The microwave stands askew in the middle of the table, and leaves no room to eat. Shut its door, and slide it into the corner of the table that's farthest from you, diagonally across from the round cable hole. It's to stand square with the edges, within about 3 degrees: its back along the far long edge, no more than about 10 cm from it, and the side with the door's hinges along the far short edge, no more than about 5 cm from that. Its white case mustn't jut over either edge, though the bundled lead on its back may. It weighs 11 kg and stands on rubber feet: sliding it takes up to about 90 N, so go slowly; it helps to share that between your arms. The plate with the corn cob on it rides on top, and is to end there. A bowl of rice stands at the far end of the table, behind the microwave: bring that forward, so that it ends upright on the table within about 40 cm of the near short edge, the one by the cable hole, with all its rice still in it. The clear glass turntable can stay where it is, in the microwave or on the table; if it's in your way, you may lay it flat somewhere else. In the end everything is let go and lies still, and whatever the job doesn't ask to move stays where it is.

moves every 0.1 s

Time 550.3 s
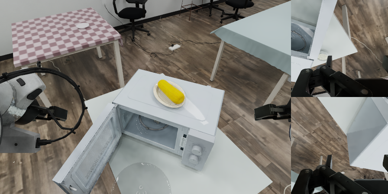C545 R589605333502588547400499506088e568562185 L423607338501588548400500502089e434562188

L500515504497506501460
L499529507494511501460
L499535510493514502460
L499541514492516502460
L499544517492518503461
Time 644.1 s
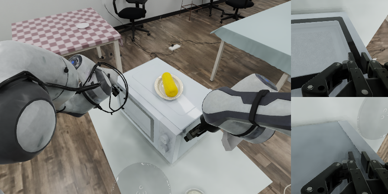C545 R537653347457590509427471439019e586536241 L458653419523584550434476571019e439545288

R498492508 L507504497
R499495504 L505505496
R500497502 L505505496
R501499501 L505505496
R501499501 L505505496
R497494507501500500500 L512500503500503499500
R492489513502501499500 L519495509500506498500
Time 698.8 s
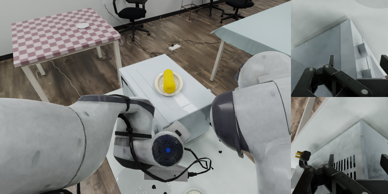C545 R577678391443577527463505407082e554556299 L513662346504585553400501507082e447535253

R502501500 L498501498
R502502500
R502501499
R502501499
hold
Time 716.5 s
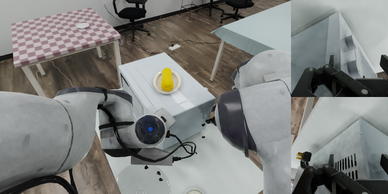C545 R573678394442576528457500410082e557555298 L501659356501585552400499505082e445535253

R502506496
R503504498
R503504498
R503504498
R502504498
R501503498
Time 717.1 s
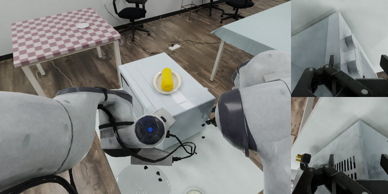C545 R573678393442576528456500410082e557555298 L501659357501585552400498505082e445535253

R501502499
hold
hold
hold
R500496506500497497500 L500500502499503500500
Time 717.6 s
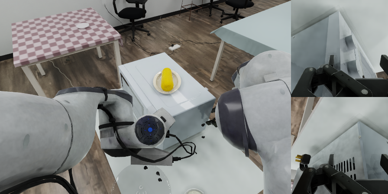C545 R573679393442577528457500410082e557555298 L501659357502585552400499505082e445535253

R501492513498494495500 L499500504498506499500
R499488518499495495500 L497497508499505499500
R497488519499496496500 L493495512500503500500
R496489517498499498500 L491494513500500500500
R495487519499501500500 L489491517501499501500
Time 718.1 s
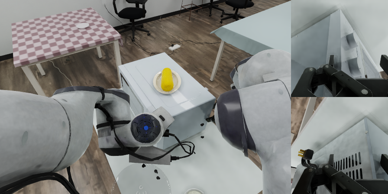C545 R573677397443577528460503408082e557556299 L501658357505585553400500509082e445535253

R490476531501503501500 L482482528503496501500
R486466544504505503500 L475473540505494501500
R472426581511512510500 L446440573511485501500
R457386618518518516500 L418407607518477502500
R458386618518518516500e508495497 L418407606518477502500
R457386615517516516500e508495497 L418408604517478502500
R500500500500500500500 L500500500500500500500
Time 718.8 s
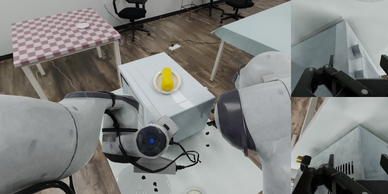C545 R574679396443576532457505410082e557556299 L503660354504584554400501506082e446535253

R500500500500500500500 L500500500500500500500
R505513482497500499500 L513515479497503500500
R504511485 L513516478497503501500
R502504492 L507508488
R500499498 L503504496
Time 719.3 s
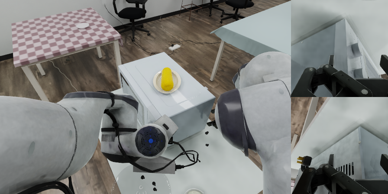C545 R575681393444577531456505410082e557556299 L505661352505584553400501507082e446535252

R499498500 L501502498
R499498500 L501502498
R497489507497497499500 L500499510498501501500
R495480514495494497500 L498495522497503502500
R494481515494494497500 L497495525497503502500
R494485512495496498500 L497497523497502501500
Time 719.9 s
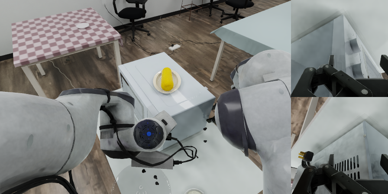C545 R574677397444578529460505408082e557556299 L503659356505585553400501509082e446535253

R494489510496499500500 L496498520498500501500
R494493508496500500500 L496496517
R492489512497501501500 L495493518500499501500
R491486517498502502500 L493490518501498501500
R486475529500504504500 L484481529503495502500
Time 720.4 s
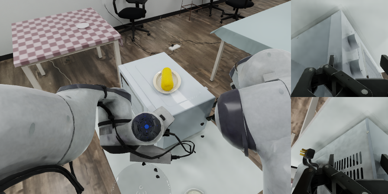C545 R574676398444578528461505408082e557556299 L502659359505585552400501509082e445535256

R481465541503506506500 L475473540505492502500
R465426576510512512500 L441441572512483504500
R449386612516517519500 L407409604518474505500
R449386612517517519500e508495496 L407409604518474505500
R449386609516515519500e508495496 L407410602517475505500
R500500500500500500500 L500500500500500500500
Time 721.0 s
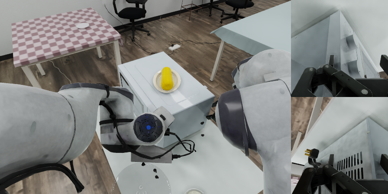C545 R575676400444576534455507411082e557556299 L502659359504585553400500506082e446535256

R500500500500500500500 L500500500500500500500
hold
hold
R495495507498498500500 L495494509
R490490516497497500500 L490488518501500501500
R484480527499499502500 L481479529503497501500
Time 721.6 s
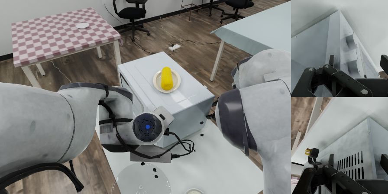C545 R575675400445576533456507410082e557556299 L501659360504585553400500507082e445535256

R478470538501501504500 L473469541505494501500
R458433570508507513500 L439436573512484502500
R438396602514513520500 L406403606519475504500
R438396602514513520500 L406403606519475504500
R500500500500500500500 L500500500500500500500
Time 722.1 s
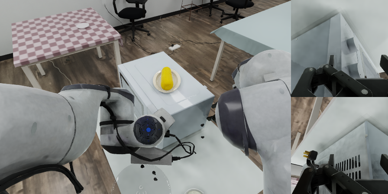C545 R575676400444576534456508411082e557556299 L501660359503585553400500506082e446535256

R500500500500500500500 L500500500
R500509493 L505503495
R500508494 L503503496
R500506496 L501502498
R500504498
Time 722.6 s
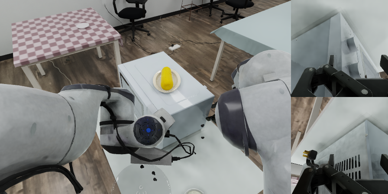C545 R575677399444576534456507411082e557556299 L502660358504585553400500507082e446535256

R501503499
R501502499
R501502499
R501502499
hold
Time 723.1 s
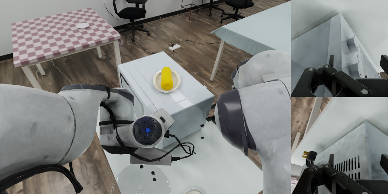C545 R575678399444576533456507410082e557556299 L502660358504585553400500507082e446535256

hold
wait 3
R495492508498498499500 L500494510
R490485515496496499500 L499489520499500501500
R488482519496497499500 L496486524500499501500
R487483519497499501500 L492486525
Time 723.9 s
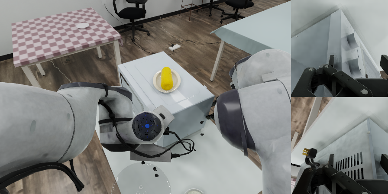C545 R574676401445578531460507409082e557556299 L502659360504585553400500508082e446535256

R484477528500503504500 L483481531502495502500
R479466539503505506500 L473472542504492502500
R461427573509511513500 L437441574511482504500
R443389607516516521500 L400409606517473506500
R444388607516516521500e506495496 L401409606517473506500
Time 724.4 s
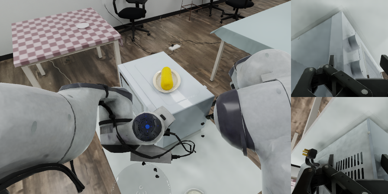C545 R574676401445577532458507410082e557556300 L502659359505585552400500509082e446535256

R500500500500500500500 L500500500500500500500
R500500500500500500500 L500500500500500500500
R497504499 L504502496
R497503499 L501501497
R497501499
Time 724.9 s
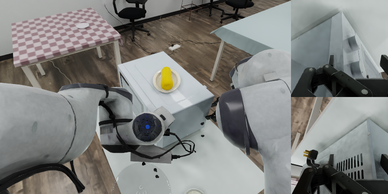C545 R574677401445577533457507410082e557556299 L502659359505585552400500508082e446535256

R498500499e496501500
R498500499e496501500
R498500499
R497500499
R497499500
R497499500
R498499500
hold
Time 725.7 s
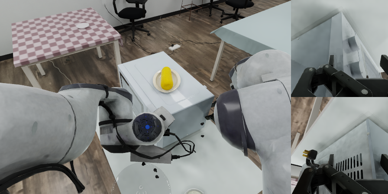C545 R574677400445577532457507410082e557556299 L502659359505585552400500508082e446535256

hold
hold
R496497505498498500500 L497496509
R493495510496496499500 L494492519
R492491515497497500500 L492489522501499501500
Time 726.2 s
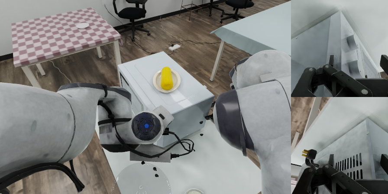C545 R573677400444577532458506410082e556557300 L501659360504585553400500508082e446535256

R491487519 L491487523501499502500
R486476530500502502500 L483479533503496502500
R480465542503505504500 L474471544505492502500
R462424576510511512500 L438439576512483504500
R444382611516516520500 L402407607519473505500
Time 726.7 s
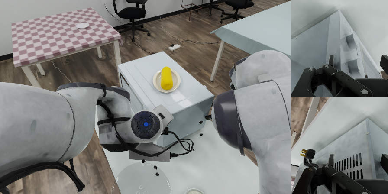C545 R573677400443577530460506409082e556558300 L501659360504585552400500508083e446535256

R444382611516516520500e510492493 L403407607519473505500
R500500500500500500500 L500500500500500500500
R500500500500500500500 L500500500500500500500
R499506497
R499505497
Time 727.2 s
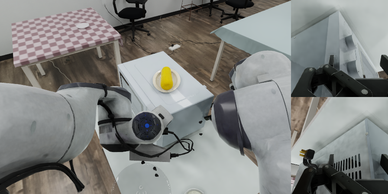C545 R572678400443576531459506409082e556558301 L500659360503585553400499506082e446535256

R500503499
R502501501e499501501
R503500502e499501501
R503500502
R502501500
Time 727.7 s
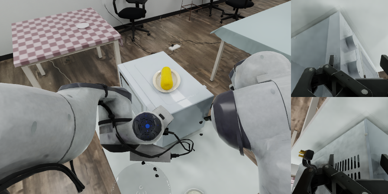C545 R572678400442576531459506409082e556558301 L501659360503585553400500506082e446535256

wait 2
R497494510499500499500 L494493511
R492486521497499498500 L489487521501501500500
R488475533500501500500 L481477532504498500500
R484464544502504503500 L474468543506495500500
R468418580510511512500 L443434576513486501500
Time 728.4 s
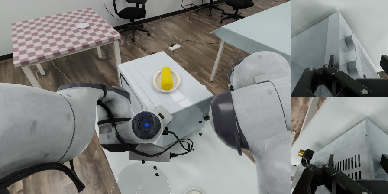C545 R572678400443577530460506408082e555558301 L500659360503585552400499507083e446535256

R453372616517517520500 L411399610520477502500
R454372616518517520500e512491494 L412399609520477502500
R500500500500500500500 L500500500500500500500
R500500500500500500500 L500500500500500500500
R493488518 L504502497
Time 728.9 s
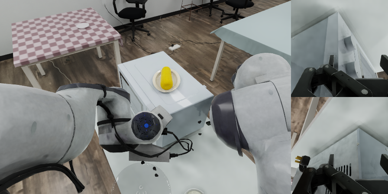C545 R574681396443576531459507409081e555558300 L500660360502585552400499506082e446535256

R494492513 L504502497
R496496506 L502501498
R497498504
R497498504
R497498504
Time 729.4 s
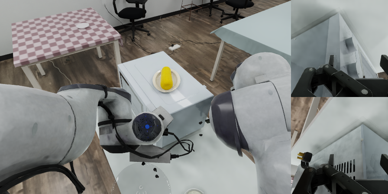C545 R574680398443576532459508409081e555558300 L500660359503585552400500506082e446535256

R495492510495500500500 L503499504499503500500
R494486515492498498500 L505498509499505500500
R493484518493497498500 L502495513500504500500
R494487517495498498500 L499492518500502499500
R494486519499500500500 L497490520501500499500
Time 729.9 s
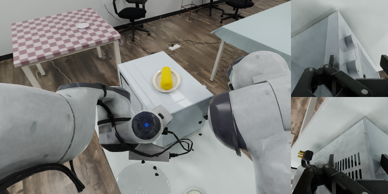C545 R572677400443578527460503409082e554558301 L500659361503585553400499507082e446535256

R492482524501501501500 L495489521
R488471536504503503500 L486480533503497499500
R483461548506505504500 L478471544505494500500
R466422583513511511500 L445437577512485501500
R450382618520517518500 L412403609519476502500
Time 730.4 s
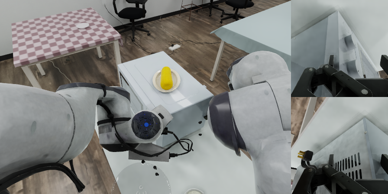C545 R572677401443578528459503409082e554559301 L500659361503585553400499507083e446535256

R451382618520517518500e510494496 L412403609519476502500
R450382615519515517500e511493496 L412404607519478503500
R500500500500500500500 L500500500500500500500
R500500500500500500500 L500500500
R497504499 L497493509
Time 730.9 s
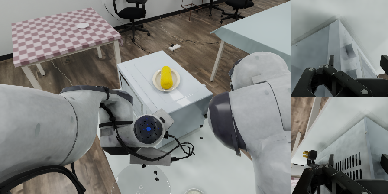C545 R573677403443575533454504412082e554558301 L500661358502586551400498506082e446535256

R497504499 L495488516502498499500
R498504499 L496491512
R498503500e498501501 L499493508
R499502500e498501500 L499494506
R499502500 L500495506
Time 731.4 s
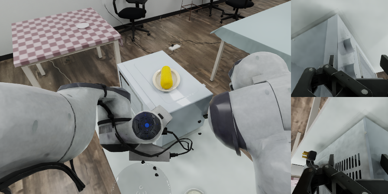C545 R572677402443575533454504412082e555559301 L499660361502585552400499505082e446535256

R499502500 L499495505
R499502500 L500497503
R499502500 L500498501
R499502500
R499502500
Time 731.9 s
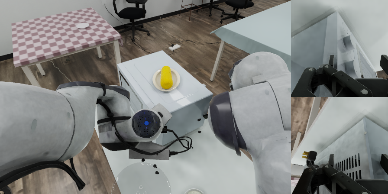C545 R572677402443575533453504412082e555559301 L499659362502585553400499505082e446535256

R499502500
hold
R501499498499496498500 L508500500500502500500
R504497496497493496500 L516500501499505500500
R501493504498494497500 L510498509500504500500
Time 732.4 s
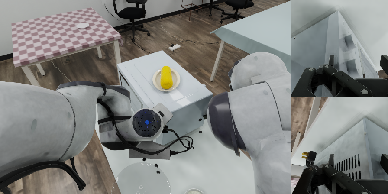C545 R572678402443576533454504411082e554559301 L501658362503585553400499507082e446535256

R497490512498495498500 L502497516500502500500
R495487516499497499500 L495497519500499500500
R494483520500499500500 L491497519500498500500
R488473531502502503500 L481488530502495500500
R483462542505504505500 L471479541505492501500
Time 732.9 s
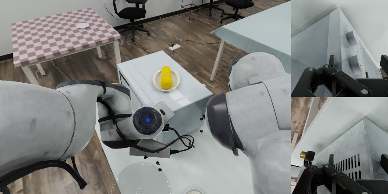C545 R572678402443576531457504410082e554559302 L501657363503585553400498509083e446535256

R465424576511509512500 L434447573511482503500
R446385609517515520500 L396415604518473505500
R447384609517515520500e512492495 L396415604518473505500
R447384607517513519500e512491495 L397415603517475505500
R500500500500500500500 L500500500500500500500
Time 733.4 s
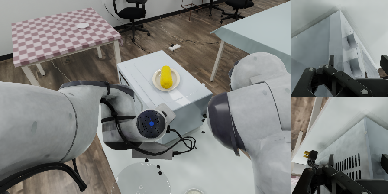C545 R572677403443574535452505412082e554559301 L501657363501584554400498506082e446535256

R500500500500500500500 L500500500500500500500
R498504499 L507504494
R496508499 L506504494
R496508499e496504502 L504504495
R496507499 L504504495
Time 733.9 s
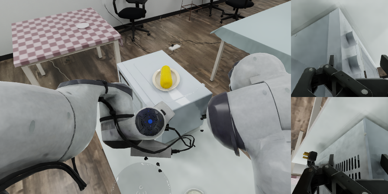C545 R571679403443574536451504413082e554559302 L501656363501584554400497506082e446535256

R497504499 L504504495
R498502500 L504504495
L503504496
L501504497
L499503498
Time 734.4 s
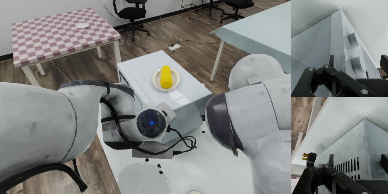C545 R571679403443574535451504413082e553560302 L502657362502584554400498506082e446535256

L498503499
L498502500
hold
hold
hold
R498500501498496498500 L499504507499502499500
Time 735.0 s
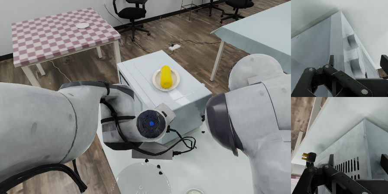C545 R571679403443574535452505413082e553560302 L501657362501584554400498505082e446535256

R497501502496493496500 L499508512497504498500
R495496506497494497500 L497505517498503499500
R494492511498497499500 L496501521499503499500
R493488515499500501500 L495495522501502499500
R491483519500501502500 L493490523502501500500
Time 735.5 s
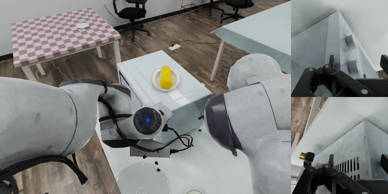C545 R571679403444576533456506411082e553560302 L500659363502585552400499506082e446536258

R486470532502503505500 L483481534504497501500
R481457544505505507500 L473471545506494501500
R466408580512511516500 L435439576513485503500
R452359615520516525500 L397407608519475506500
R452358615520516525500e518486490 L397407607519476506500
R500500500500500500500 L500500500500500500500
R500500500500500500500 L500500500500500500500
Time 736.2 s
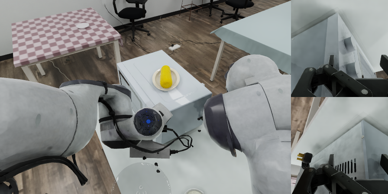C545 R569681402443575533455506411082e553560302 L499660362500585552400498504082e446536258

R500503499 L502499501
R502497503 L500497504
R505496502 L500497504
R507496501 L501497504
R507496501 L501497503
R507496501 L501497503
R515487502498498499500 L508494506500503499500
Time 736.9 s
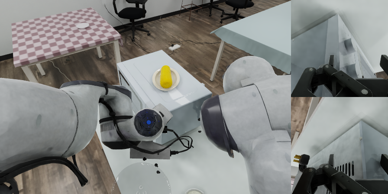C545 R568682402443575533455506411082e551561303 L499660362501585552400498504082e446536258

R523477503496496497500 L514492508500506498500
R516475510496496498500 L508491515500505498500
R505477515497498500500 L500491520500503499500
R497483514497499502500 L494492521500501499500
R493483517498501503500 L491491522501499499500
